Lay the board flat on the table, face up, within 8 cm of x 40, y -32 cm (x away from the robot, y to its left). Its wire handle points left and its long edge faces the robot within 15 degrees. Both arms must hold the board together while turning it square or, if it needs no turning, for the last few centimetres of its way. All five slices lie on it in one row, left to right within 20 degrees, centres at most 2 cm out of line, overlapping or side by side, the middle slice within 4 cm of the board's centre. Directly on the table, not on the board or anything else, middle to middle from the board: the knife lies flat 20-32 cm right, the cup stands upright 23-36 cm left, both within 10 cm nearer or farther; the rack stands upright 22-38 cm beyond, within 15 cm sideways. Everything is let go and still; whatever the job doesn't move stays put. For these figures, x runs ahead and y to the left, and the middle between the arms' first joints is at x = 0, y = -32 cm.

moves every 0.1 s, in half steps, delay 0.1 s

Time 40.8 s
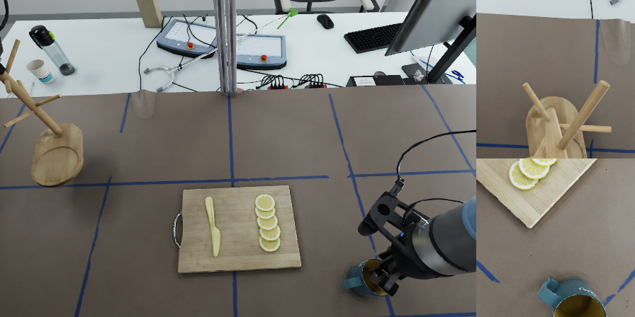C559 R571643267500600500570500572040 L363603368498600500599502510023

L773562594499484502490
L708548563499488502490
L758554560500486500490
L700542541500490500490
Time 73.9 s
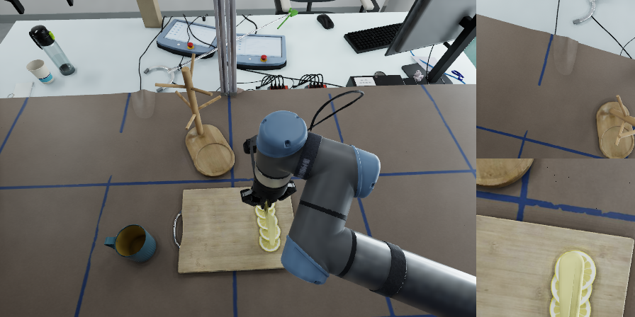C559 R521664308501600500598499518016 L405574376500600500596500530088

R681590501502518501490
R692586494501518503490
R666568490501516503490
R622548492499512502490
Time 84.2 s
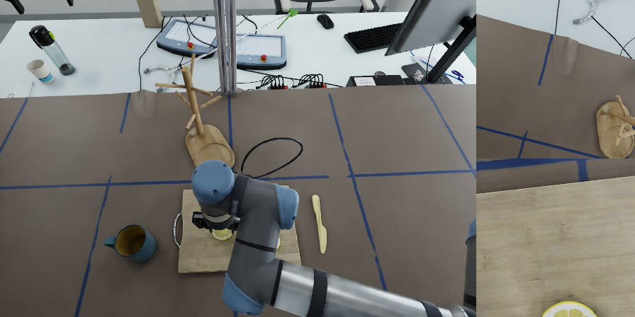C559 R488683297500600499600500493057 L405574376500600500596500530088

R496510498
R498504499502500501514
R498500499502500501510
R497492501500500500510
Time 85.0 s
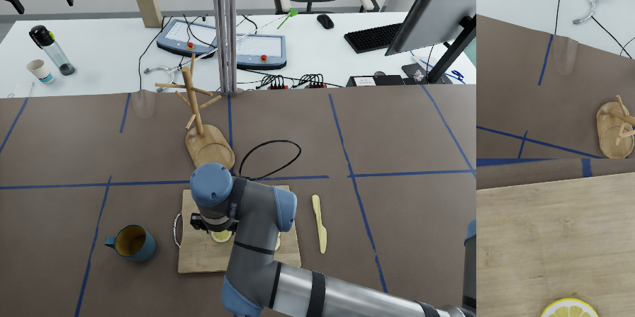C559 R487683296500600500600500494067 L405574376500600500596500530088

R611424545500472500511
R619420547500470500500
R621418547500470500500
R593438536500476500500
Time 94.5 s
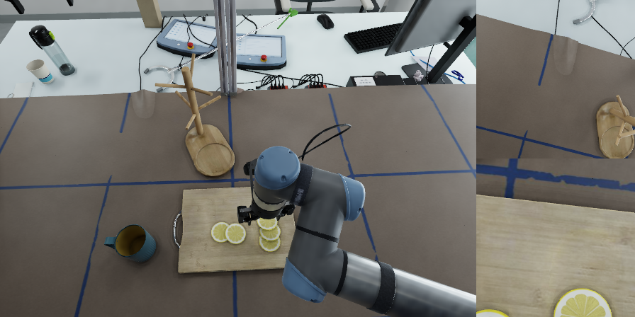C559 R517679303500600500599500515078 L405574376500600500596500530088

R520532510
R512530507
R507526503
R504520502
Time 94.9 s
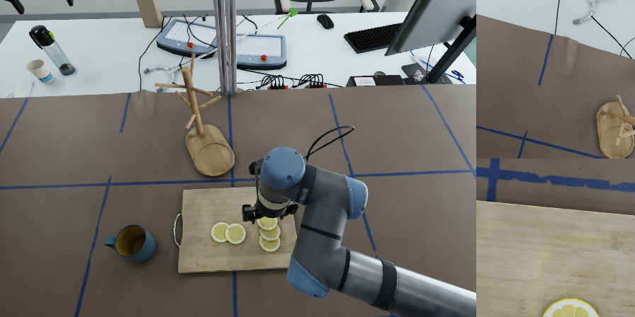C559 R520683304500600500599500514078 L405574376500600500596500530088

R503514499
R501508498498500499470
R501506498498500499470
R501504498498500499470
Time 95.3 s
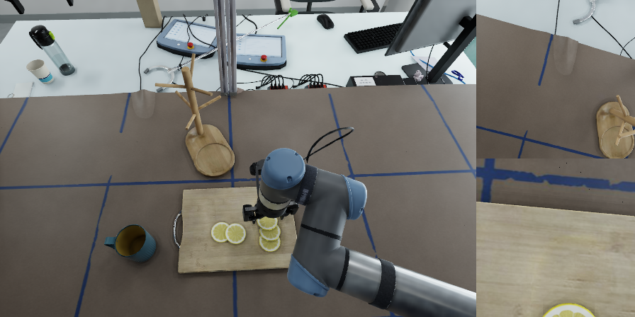C559 R520684305500600500599500514078 L405574376500600500596500530088

hold
R498502499500500500484
R498500499500500500491
R498488499500500500491
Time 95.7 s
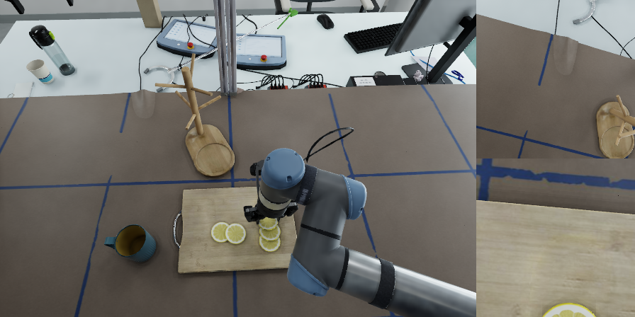C559 R520685305500600500599500513057 L405574376500600500596500530088

R498476499500500500491
R470458494
R439440490
R407424486
R380414481
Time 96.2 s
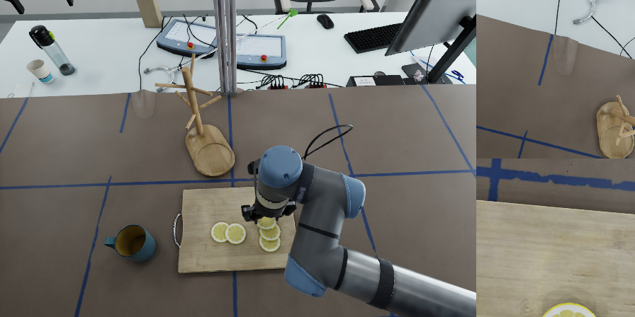C559 R518681304500600499599500513057 L405574376500600500596500530088

R369412477
R367412476
R389442481
R414470484
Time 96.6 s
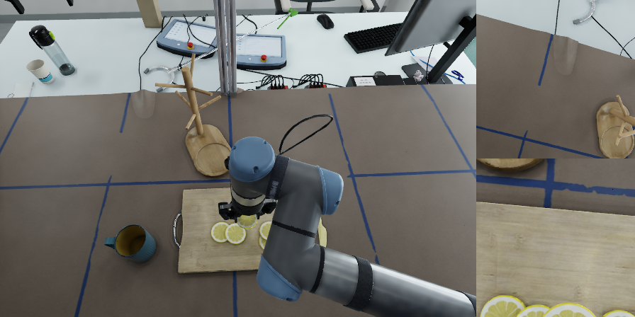C559 R503671302500600499599500513057 L405574376500600500596500530088

R434496488
R446514489
R462516493
R464520492
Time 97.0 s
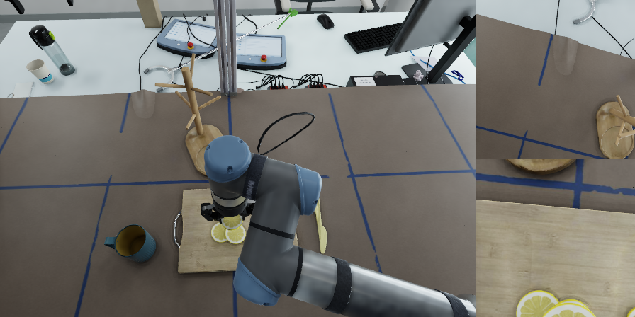C559 R494669300500600499599500513057 L405574376500600500596500530088

R464522492
R462524493
R460528492
R466522493
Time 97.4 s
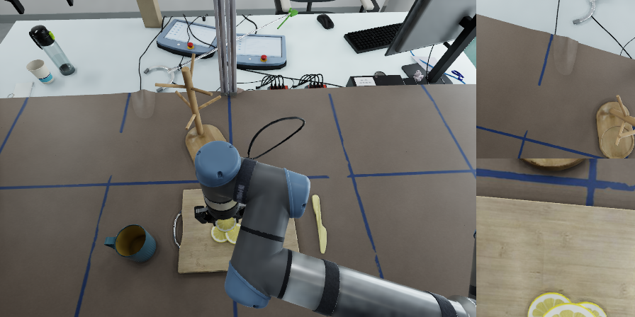C559 R490672299500600499599500513057 L405574376500600500596500530088

R466522493
R466524493
R464526494
R460528492
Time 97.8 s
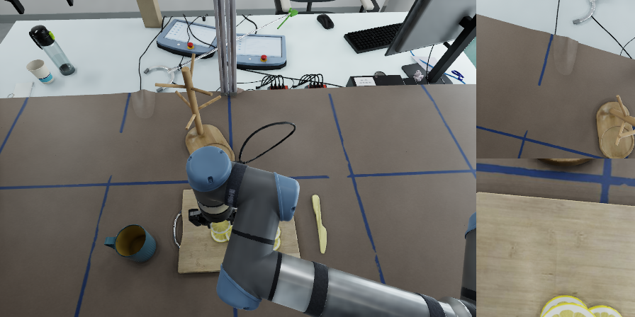C559 R486675299500600499599500513057 L405574376500600500596500530088

R466522495
R466522495
R466522495
R464524494
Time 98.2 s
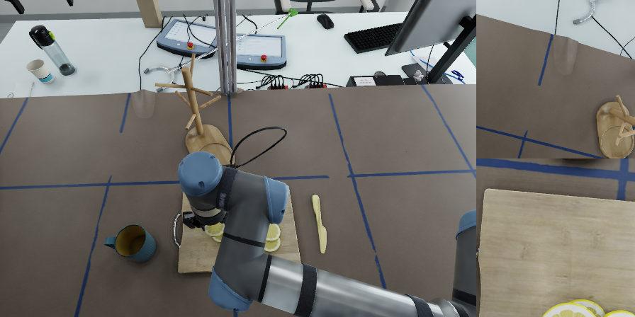C559 R482678298500600499599500513057 L405574376500600500596500530088

R460526492
R466522493
R474522494
R484520496
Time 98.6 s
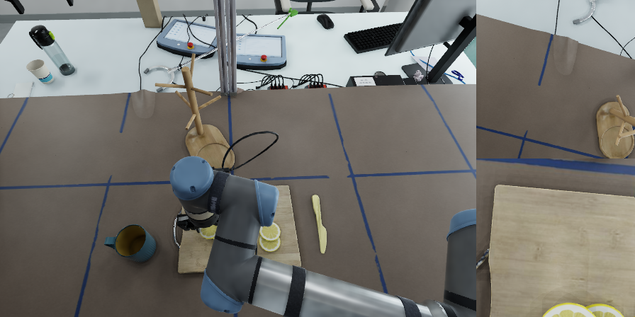C559 R479681298500600499599500513057 L405574376500600500596500530088

R490514498
R494510498
R494504498502500501514
R496502498502500501510
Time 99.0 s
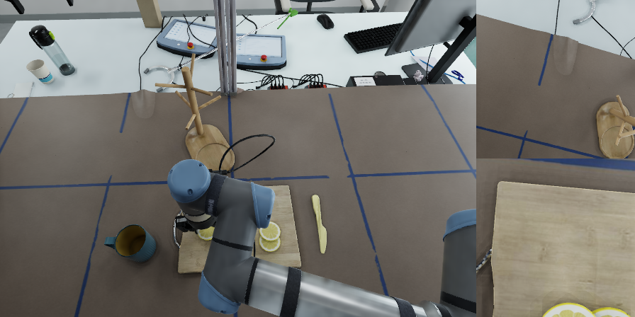C559 R477683297500600499599500513057 L405574376500600500596500530088

R496492498502500501510
R496484498500500500510
R526464495500506500514
R557448493500514500510
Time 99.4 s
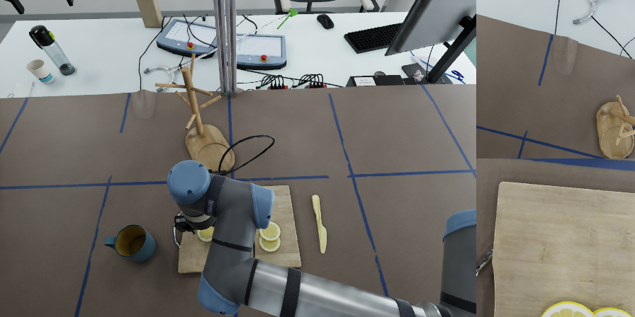C559 R477683297500600500599500513068 L405574376500600500596500530088

R593430490500522500511
R624420492500526500511
R640410490500530500500
R649406490500530500500
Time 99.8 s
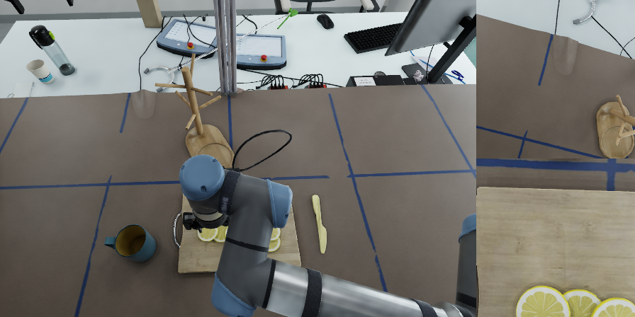C559 R486675296500600500600500506078 L405574376500600500596500530088

R645408488500532500500
R641412488500532500500
R605434491500524500500
R571456495500516500500
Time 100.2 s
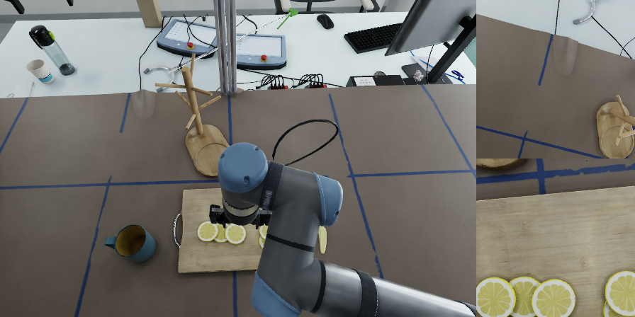C559 R503665295500600500600500493078 L405574376500600500596500530088

R542474498500510500500
R522486500
R513494501
R508496501
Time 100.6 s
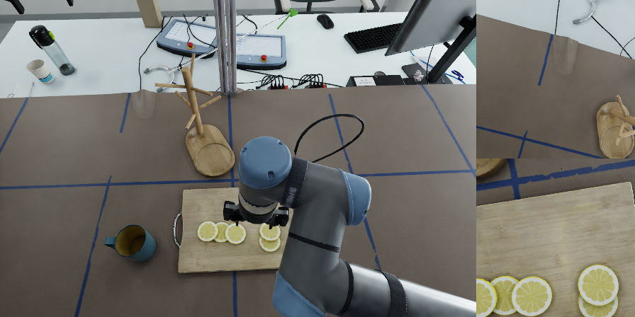C559 R509661294500600499599500488078 L405574376500600500596500530088

R504498502
hold
hold
hold
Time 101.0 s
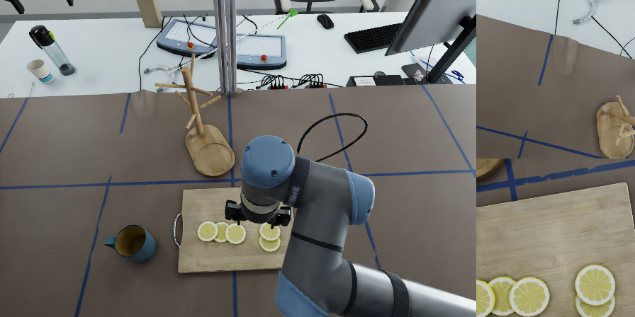C559 R510660294500600500599500487078 L405574376500600500596500530088

hold
R504512502
R510522502
R516532502
R522540505500502500500
R518534503
R519536501
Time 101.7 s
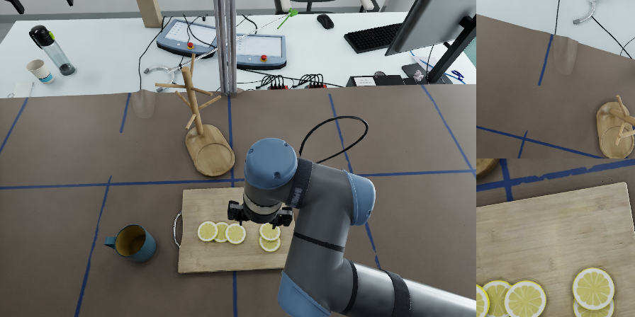C559 R511663295500600500599500487078 L405574376500600500596500530088

R519538501
R521542502500502500500
R523544503
R519536501
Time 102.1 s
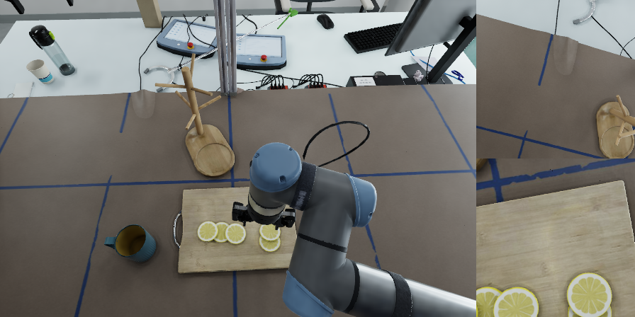C559 R514667295500600500599500486078 L405574376500600500596500530088

R519538501500504500500
R519538501
R522542500
R522544500
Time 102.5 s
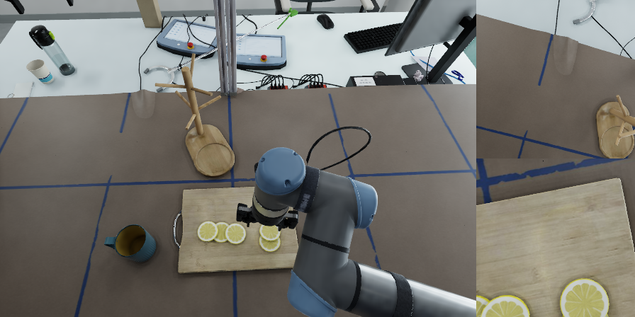C559 R516671296500600500599500485078 L405574376500600500596500530088

R517538501
R519538501501502498500
R519538501
R522542500501504498500
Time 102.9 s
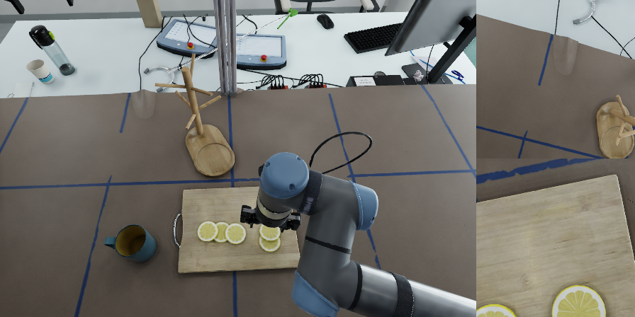C559 R519676296500600500599500484078 L405574376500600500596500530088

R522544500
R518536499
R513536499
R507534499
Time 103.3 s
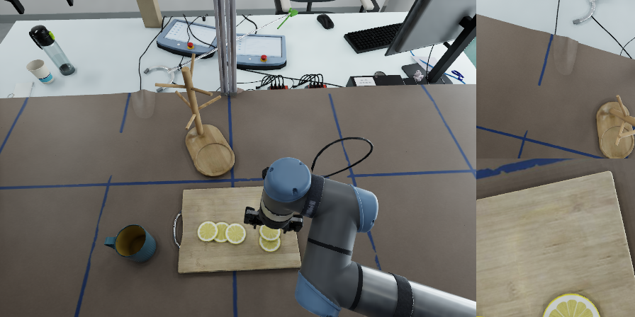C559 R521680297500600500598500483078 L405574376500600500596500530088

R503530497
R501528498
R502520496
R502514496
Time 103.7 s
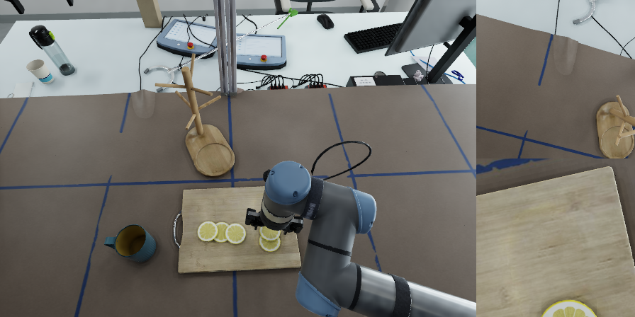C559 R522683297500600500598500482078 L405574376500600500596500530088

R500508496500500500470
R499506497500500500470
R499504497500500500470
R499504497
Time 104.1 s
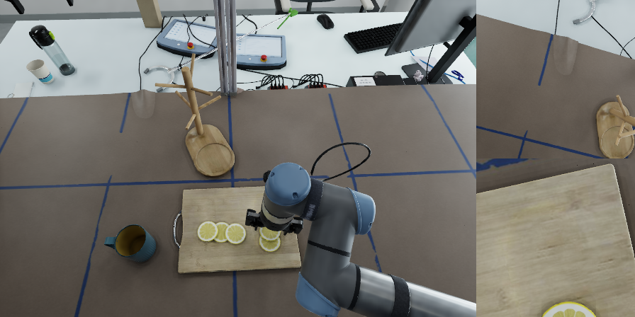C559 R522684297500600500598500482071 L405574376500600500596500530088

R501502498500500500484
R501502498500500500491
R501490498500500500491
R501478498500500500491
R488470493
R476462490
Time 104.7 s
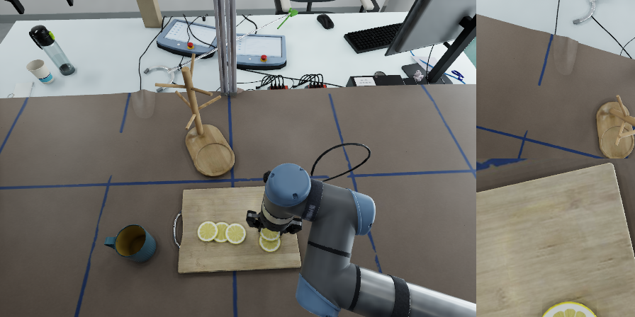C559 R522684297500600500598500482057 L405574376500600500596500530088

R464460487
R452458485
R450474484
R452490485
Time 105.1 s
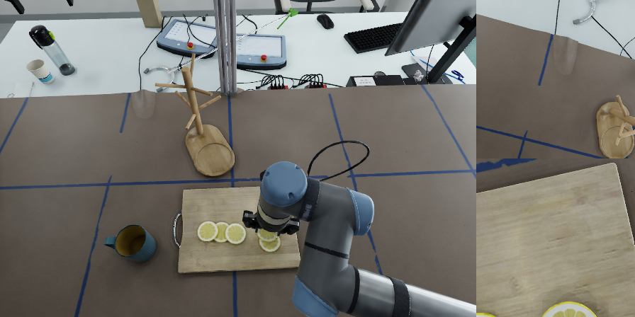C559 R519680295501600500598499482057 L405574376500600500596500530088

R456506486
R458516487
R465518490
R473518493
